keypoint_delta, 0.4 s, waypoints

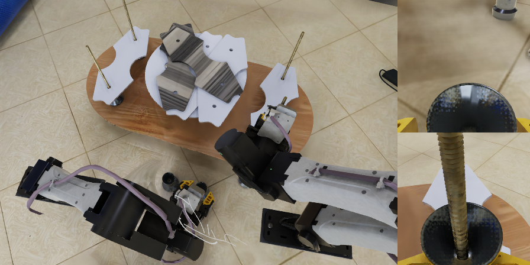R 177 612 308, 40 32 86, 90 2 -43, 20. L -5 837 191, 51 30 80, 85 -2 -53, 57. Camera 875, -1 91 41, 100 1 0

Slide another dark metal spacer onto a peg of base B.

R501529497501505496493503501 L493506505492507504500497500
